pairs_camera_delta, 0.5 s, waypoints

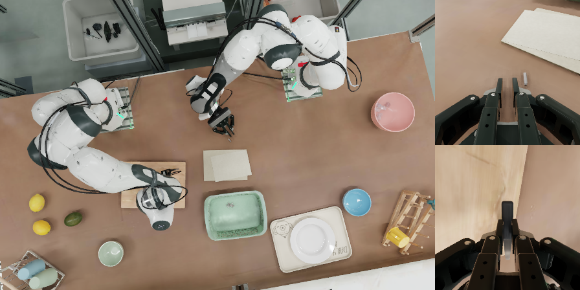R -247 136 1310, -8 -51 86, -13 -85 -51, 12. L 72 -60 1371, 56 69 47, -79 61 4, 16. Camera 1380, 0 -8 -100

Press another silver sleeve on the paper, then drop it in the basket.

R: position x=+0 y=+0 z=+0 grip=-12 | L: position x=-20 y=+10 z=-14 rotation rx=-4.4 ry=-2.8 rz=+0.8 grip=-1
